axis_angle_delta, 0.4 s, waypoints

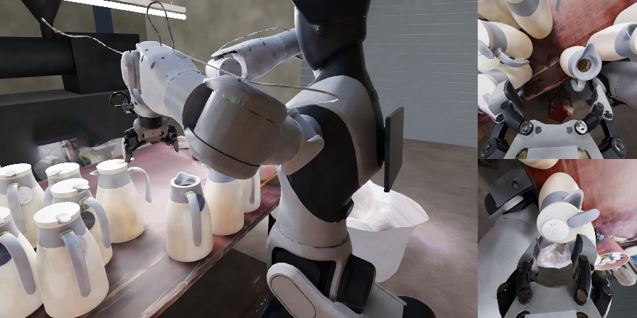R 281 97 280, -1 0 -100, 91 -40 -1, 59. L 332 350 327, 36 -21 -91, -49 -87 0, 126. Camera -258 822 596, 52 -77 -36, -83 -56 0

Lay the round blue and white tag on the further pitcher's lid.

right position: 4.8 -14.2 1.5; rotation: 0.01 0.00 -1.00 18.5; gripper: 6.0
left position: 0.0 0.0 0.0; rotation: 0.56 0.82 -0.11 0.1
